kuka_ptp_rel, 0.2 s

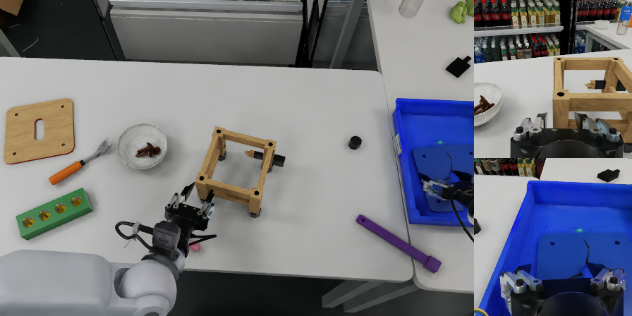R joints 4 14 -68 85 87 -12 3, 603 -451 25, 73 11 -67, 15 -99 -1, 90. L joints -15 -39 92 -124 -86 -14 -62, 496 117 86, 85 -19 -49, -22 -98 0, 43. Camera 167 14 896, 45 3 -89, 7 -100 0

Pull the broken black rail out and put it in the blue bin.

R: PTP_REL {A1 0.86, A2 -3.03, A3 0.30, A4 3.42, A5 -0.21, A6 -1.26, A7 0.35}
R: GRIP(89.6)
L: PTP_REL {A1 0.36, A2 -1.05, A3 -0.33, A4 1.94, A5 -0.62, A6 -0.19, A7 0.93}
L: GRIP(39.9)
